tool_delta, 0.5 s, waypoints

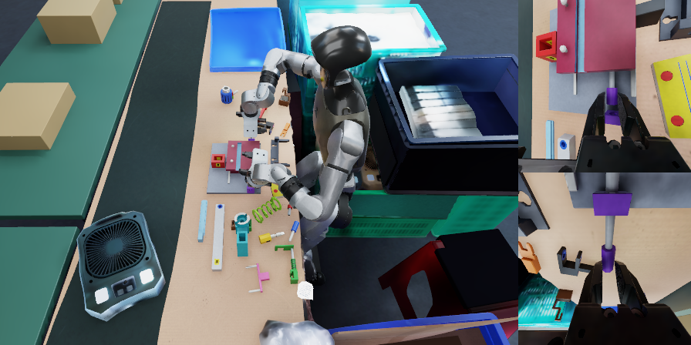R -24 916 931, 0 97 26, -100 0 1, 15. L -24 914 685, -23 84 49, 96 27 -1, 15. Camera 948, 0 79 61, 100 0 0

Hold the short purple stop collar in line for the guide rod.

R505500498500500500485 L500500500500500500485
